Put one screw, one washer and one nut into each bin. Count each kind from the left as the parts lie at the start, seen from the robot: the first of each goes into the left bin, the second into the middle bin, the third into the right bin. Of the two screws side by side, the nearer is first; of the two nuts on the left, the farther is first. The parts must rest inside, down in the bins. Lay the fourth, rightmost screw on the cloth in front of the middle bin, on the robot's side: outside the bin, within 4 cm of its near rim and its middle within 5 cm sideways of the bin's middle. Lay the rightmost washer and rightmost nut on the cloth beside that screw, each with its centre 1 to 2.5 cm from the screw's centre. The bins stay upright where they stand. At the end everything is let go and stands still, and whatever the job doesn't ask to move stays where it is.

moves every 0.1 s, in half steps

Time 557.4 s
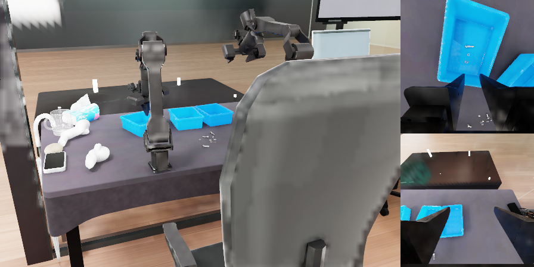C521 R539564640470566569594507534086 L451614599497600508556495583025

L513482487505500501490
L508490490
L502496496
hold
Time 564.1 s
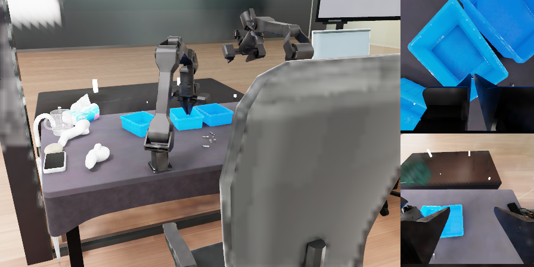C521 R539564640470566569594507534086 L489620615499599513594505468005

L497518511494500501500
L495522515492500502500
L493524516489500502500
L493524516489500502500
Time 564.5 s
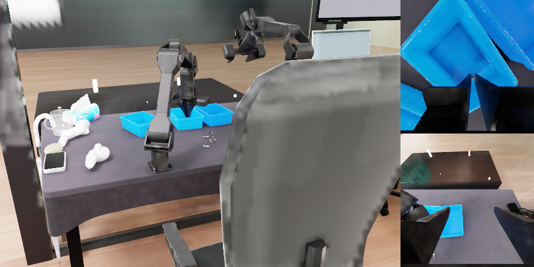C521 R539564640470566569594507534086 L488624618498600507594504467005

L494524517489500502500
L494524517489500502500
L496524516489500502500
L497518511494500501500
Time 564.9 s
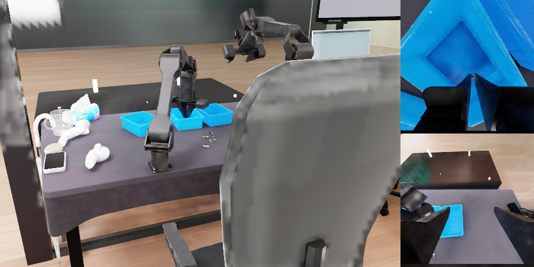C521 R539564640470566569594507534086 L487629621497600500594503467005

L497510506
L498506501
L500502500500500500514
L499502498498500501512
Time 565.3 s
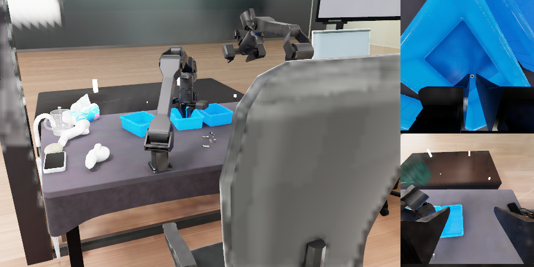C521 R539564640470566569594507534086 L487630621497600500594503467015

L503492494504500500506
L505482488508500498500
L504476484511500498500
L504476484511500498500
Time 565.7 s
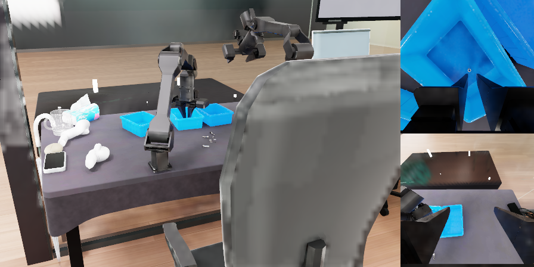C521 R539564640470566569594507534086 L488626619498600505594504467016

L504476484511500498500
L506478483511502498500
L504480486508500498500
L505480485508500498500
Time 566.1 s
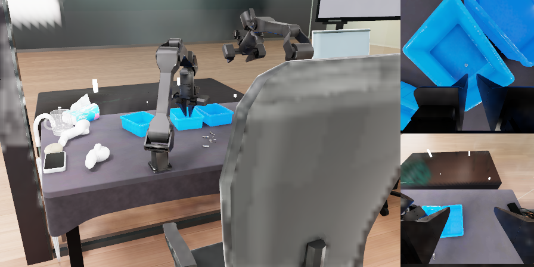C521 R539564640470566569594507534086 L489622616499599512594505467016

L503478485511500498500
L504478484511500498500
L504478484511500498500
L506476483510500497500
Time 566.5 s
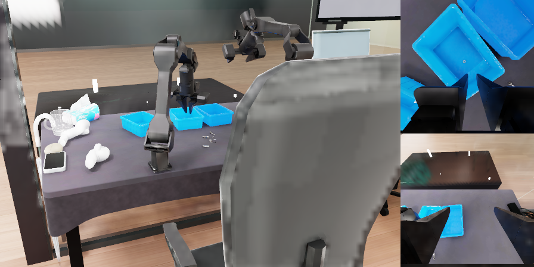C521 R539564640470566569594507534086 L490617613501598519594506467016

L505474485511500496500
L504480486510500497500
L501490495506500499500
hold
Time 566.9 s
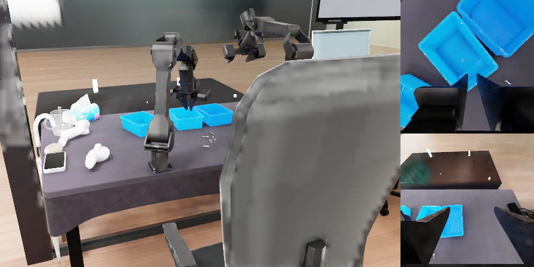C521 R539564640470566569594507534086 L490614612502597525594506468016

hold
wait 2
L512504486497508502500
L539516449494528506500
L566530399487552510500
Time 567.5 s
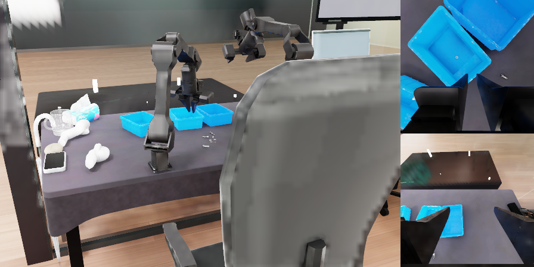C521 R539564640470566569594507534086 L495615605503598521590507457016

L580544355483576515500
L570548331481586516500
L550550322482590517500
L525548337483584515500
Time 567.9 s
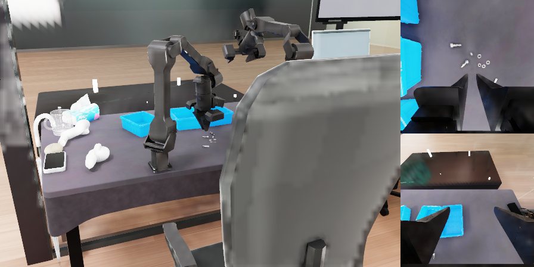C521 R539564640470566569594507534086 L506623575502600509556507417016

L504540370487568513500
L495526417491542508500
L497510467498518504500
L500500496
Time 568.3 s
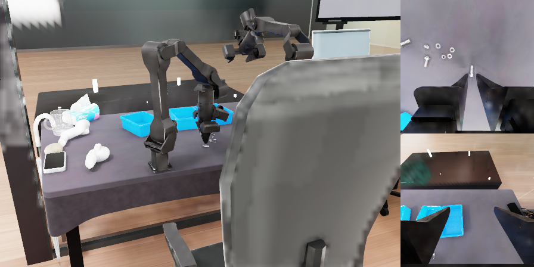C521 R539564640470566569594507534086 L505628556498600502525503403016

hold
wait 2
L503506501
L504512500
L505514501
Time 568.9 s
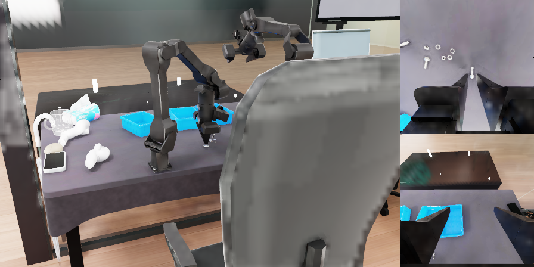C521 R539564640470566569594507534086 L506629556498600503525503403016

L504514500
L504512500
L504512500
L503508501
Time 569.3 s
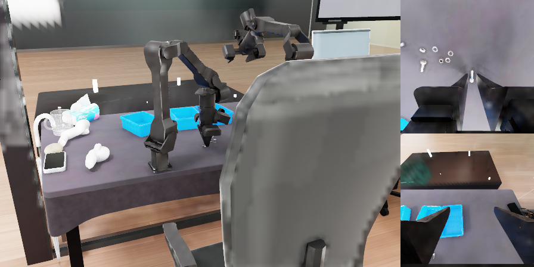C521 R539564640470566569594507534086 L507632557498600503525503403016

L503506501
L500504500
L500502500500498500484
L500502500500498500484
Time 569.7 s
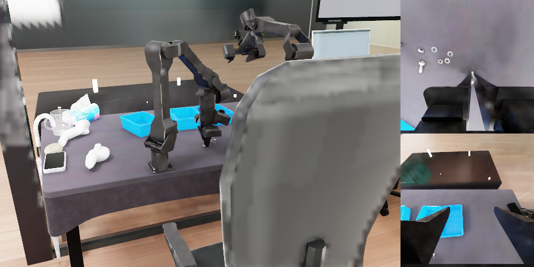C521 R539564640470566569594507534086 L507632557498600503526503403003

hold
hold
L499488498
L500476500
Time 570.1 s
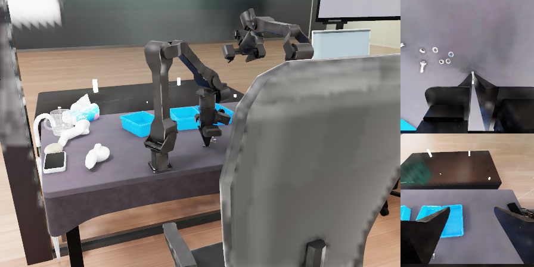C521 R539564640470566569594507534086 L507631557498600503526503404002

L501476502
L501486502
hold
hold
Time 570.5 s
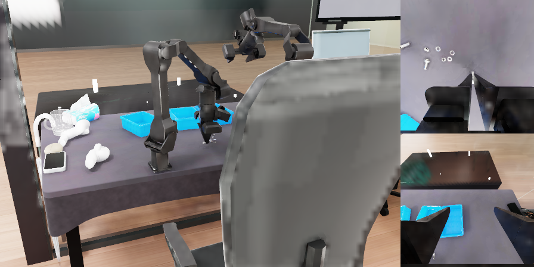C521 R539564640470566569594507534086 L507629557498600503526503404002

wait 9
L501496513501494497499
L501484553504476495499
L498468606510452489499
L482454647515432486499
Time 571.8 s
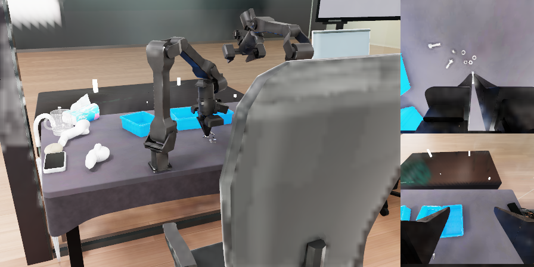C521 R539564640470566569594507534086 L507625571501600508547506412002

L460448668517420485499
L435446673519418484499
L419452657518424487499
L419462622516440488499
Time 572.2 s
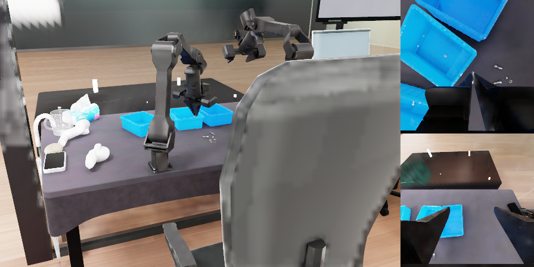C521 R539564640470566569594507534086 L495615604503598522586508450002

L444476575510462494499
L475492529503484498498
L497498506
hold
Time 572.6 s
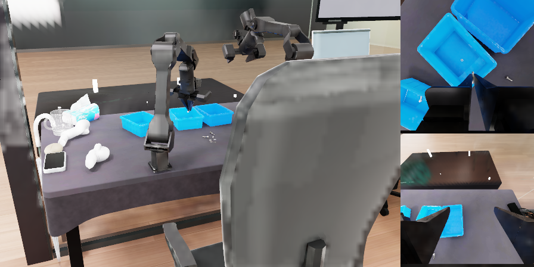C521 R539564640470566569594507534086 L491614611502597525592508461002

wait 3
L495510508496500500499
L494516517492500502499
L493520520491500501499
L494520522492502502499
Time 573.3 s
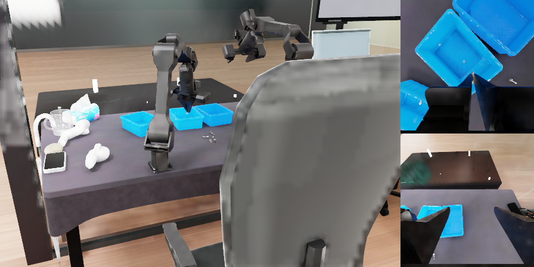C521 R539564640470566569594507534086 L490616613501598521592508461002

L493520520490502503499
L494520522490500503499
L493520520489500502499
L494518517492500502498
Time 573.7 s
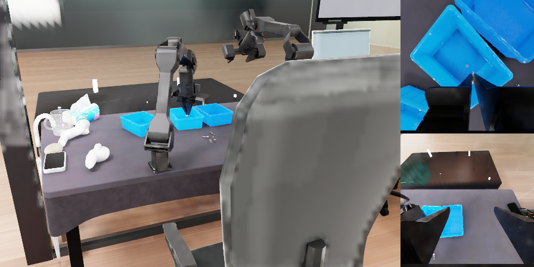C521 R539564640470566569594507534086 L488621618500599514591506460002

L495518519492500502498
L493518520490500503499
L493520520489500502499
L492522518489500502499
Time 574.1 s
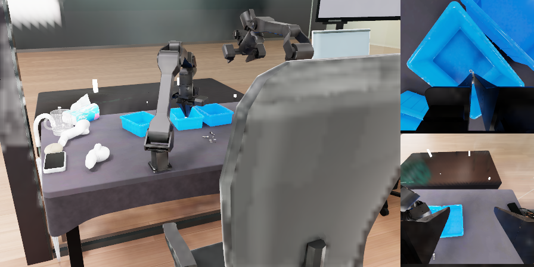C521 R539564640470566569594507534086 L487625621498600508591505460002

L493522520491500501498
L493520520491502501498
L494520522489502502498
L495518519491500501498
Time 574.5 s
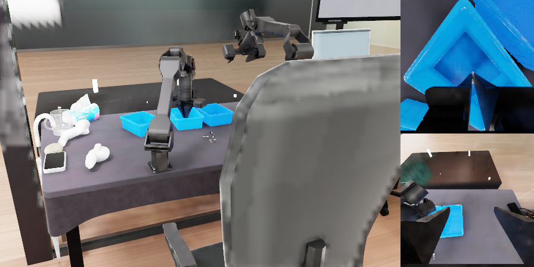C521 R539564640470566569594507534086 L486629625497600501591503459002

L497512511
L499506503
L502504499500500500514
L502504499498500501511
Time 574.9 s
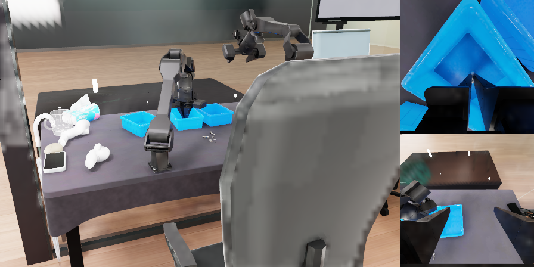C521 R539564640470566569594507534086 L485630626497600500591503459010

L503494489503500501509
L506484483509502499500
L505482476511500498500
L506484478509500499500
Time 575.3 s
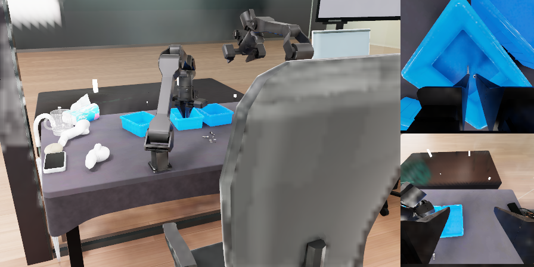C521 R539564640470566569594507534086 L486628623498600504591504459012

L507482477508500498500
L508482479510500497500
L508482479510500497500
L506486483506500499500
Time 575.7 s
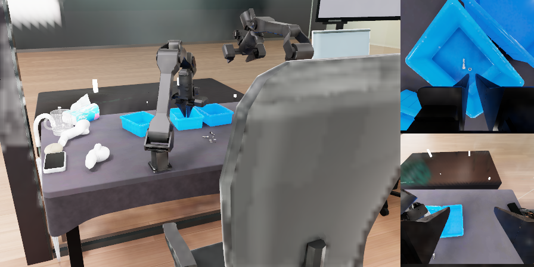C521 R539564640470566569594507534086 L488624619499599511591506460012

L506486483506500499500
L507484480509500499500
L507482477511500498500
L506480478511500498500
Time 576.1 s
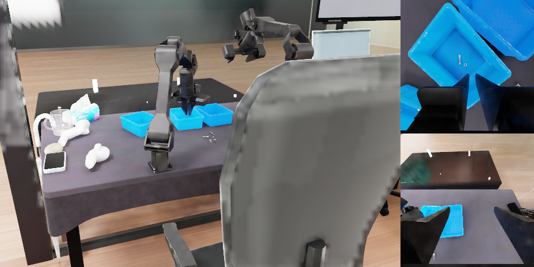C521 R539564640470566569594507534086 L489621616500599516591507460012

L507482477510502497500
L507482477510500497500
L507482477510500497500
L506486483506500499500
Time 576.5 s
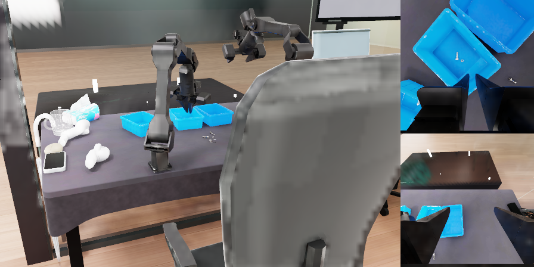C521 R539564640470566569594507534086 L490616611502597524591508460012

L502494492
hold
hold
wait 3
L487490501503496498500
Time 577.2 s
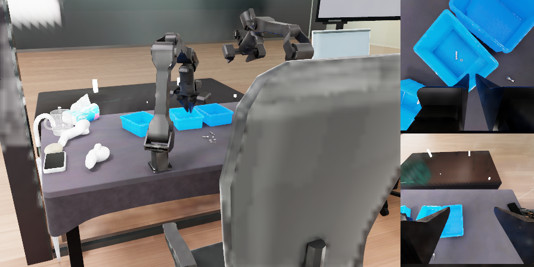C521 R539564640470566569594507534086 L490615611502597525592508460012

L451456511516480495500
L401418514528460493500
L361380508541446490500
L335360488549436489500
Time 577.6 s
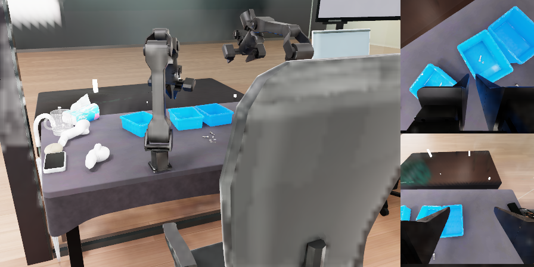C521 R539564640470566569594507534086 L474601614499591541598509484012

L331352461553432492500
L341358436554434496500
L368374422548442499500
L402404428538456501500
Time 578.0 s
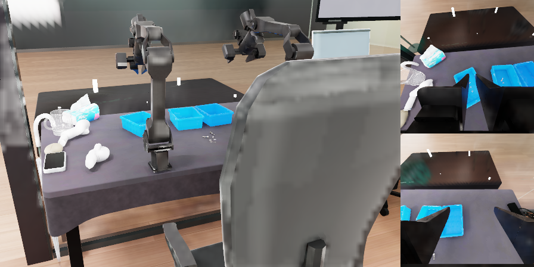C521 R539564640470566569594507534086 L442572605477571566595502531012

L444442452523474500500
L479478480510490501500
L498496497
hold
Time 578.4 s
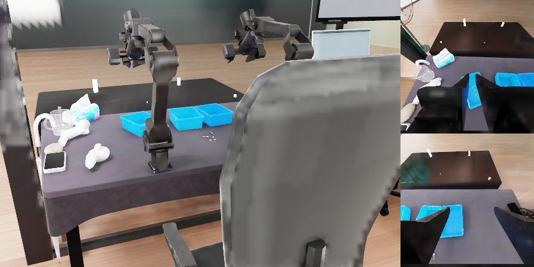C521 R539564640470566569594507534086 L434565599468564570591499542012

hold
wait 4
R492508498497498499500
R470528488489494502500
R441556470477490504500
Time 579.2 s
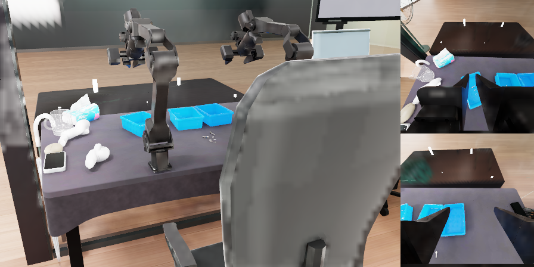C521 R537566639469568567593508536086 L434565599468564570591499542012

R415584450466486501500
R400604429460482498500
R395616404454480492500
R403624379451480487500
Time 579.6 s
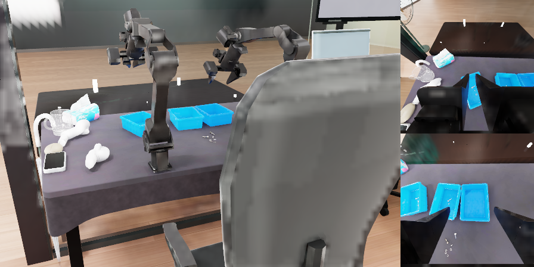C521 R516587622464585539588518543086 L434564600468564570591499542012

R418624360452482482500
R439620350455484475500
R462608348461484470500
R485596356468486465500
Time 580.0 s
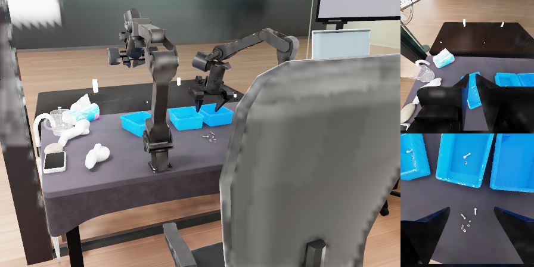C521 R506609592478597509586515548086 L434564600468564570591499542012

R504580372476488468500
R515564396485490471500
R518546424490494478500
R513526455494496485500
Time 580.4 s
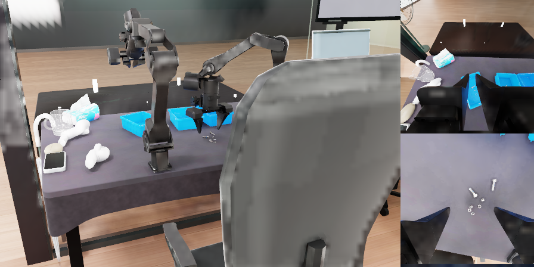C521 R508620574496600498585504552086 L434564600468564570591499542012

R506510483499498494500
R501502497
hold
hold
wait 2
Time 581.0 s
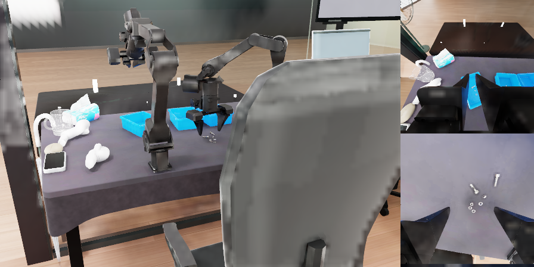C521 R509621572498600498585503552086 L434564600468564570591499542012

R500506500499506498460
R499510503500512500460
R499512503500516500460
R503514501500516500468
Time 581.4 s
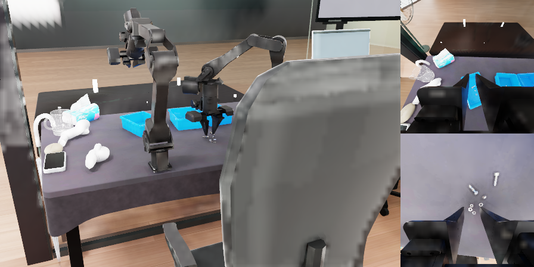C521 R509623573498600498589503546025 L434564600468564570591499542012

R501514502498516501490
R501514502498516501500
R501514502500516500500
R498512501500514500500
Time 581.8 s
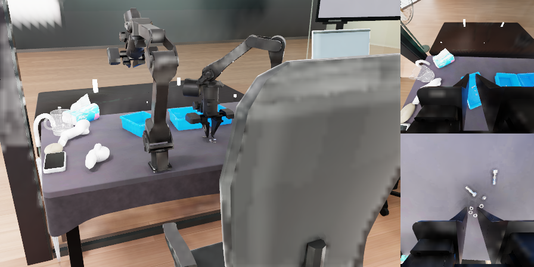C521 R509625573497600498593503536017 L434564600468564570591499542012

R500514500500508500500
R500514500
R500512500
R500510500
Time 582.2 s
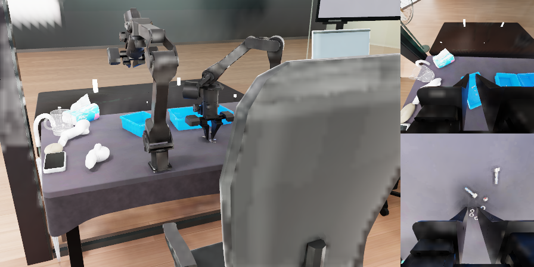C521 R508628573497600498594503534017 L434564600468564570591499542012

R501508502
R503506501499500498488
R502502499499500498488
hold
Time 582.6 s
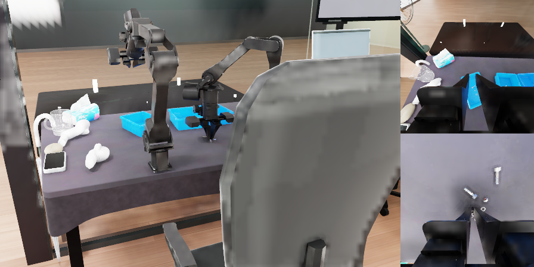C521 R509629573498600498594503533004 L434564600468564570591499542012

hold
R500488500
R498476501
R500474500
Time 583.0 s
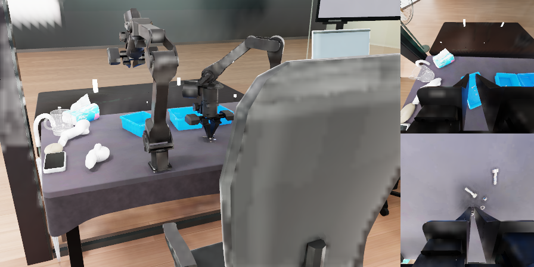C521 R508626573498600498594503533004 L434564600468564570591499542012

R502486499
R500496500
hold
hold
R495494512501502502500
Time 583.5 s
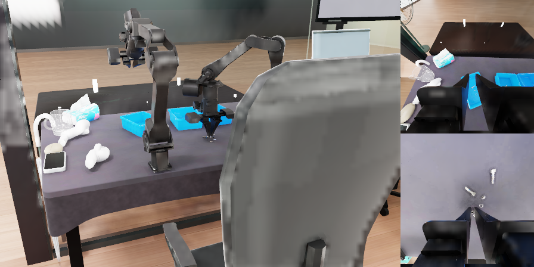C521 R508625574498600498594503533004 L434564600468564570591499542012

R490482546502506503500
R485466588502512508500
R490452624505518509500
R503444647508520509500
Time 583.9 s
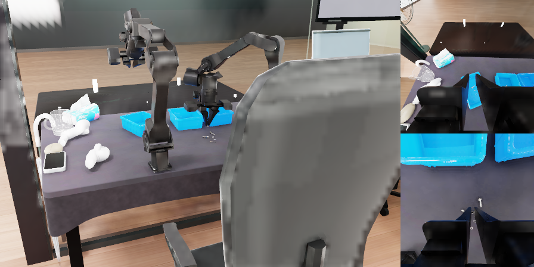C521 R506618593492600501597507524004 L434564600468564570591499542012

R523440656510522508500
R540446646509520507500
R543456616508516505500
R533474571505510501500
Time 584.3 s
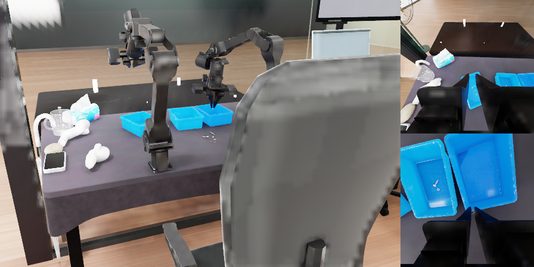C521 R513608619488599508599510513004 L434564600468564570591499542012

R513490530
R501498506
hold
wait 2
R501510506497500499500
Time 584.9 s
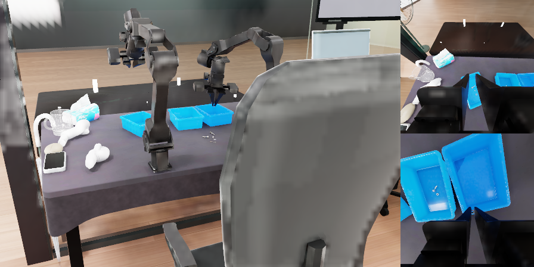C521 R513607621489599509599510512004 L434564600468564570591499542012

R501520513
R501524518496500498500
R501524518497500495500
R504524519497500495500
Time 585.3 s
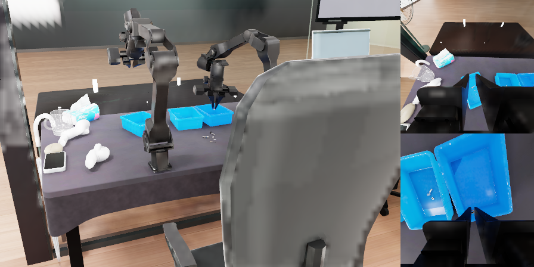C521 R514612624491599506599508511004 L434564600468564570591499542012

R503524517495500496500
R503524517
R500516516499500498500
R502518515498500497500
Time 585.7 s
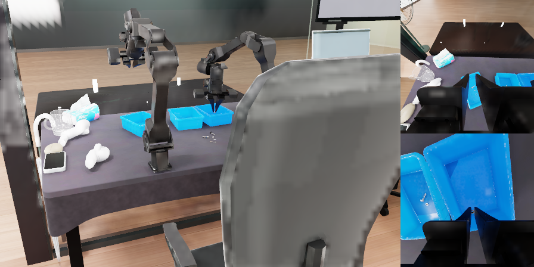C521 R514617628493600504599507511004 L434564600468564570591499542012

R501520518496500498500
R501524518496500498500
R502522520496500498500
R502522520495500496500
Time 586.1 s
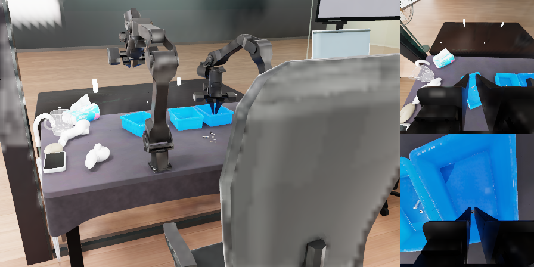C521 R514621631495600501599505511004 L434564600468564570591499542012

R502522520
R501524518496500498500
R502518515496500498500
R501512509
